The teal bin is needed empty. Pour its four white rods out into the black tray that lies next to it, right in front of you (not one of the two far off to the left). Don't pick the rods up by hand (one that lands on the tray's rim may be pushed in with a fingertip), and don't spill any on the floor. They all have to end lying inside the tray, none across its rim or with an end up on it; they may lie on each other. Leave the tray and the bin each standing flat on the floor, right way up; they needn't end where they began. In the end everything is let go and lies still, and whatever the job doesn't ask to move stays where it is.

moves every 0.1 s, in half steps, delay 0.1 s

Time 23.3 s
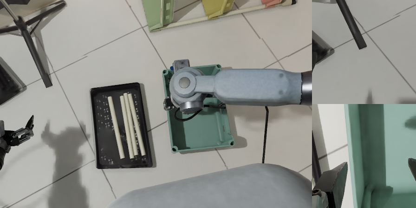C574 R519757321498600508600501508059e604657303 L393734313505555583600500494102e423681166

done
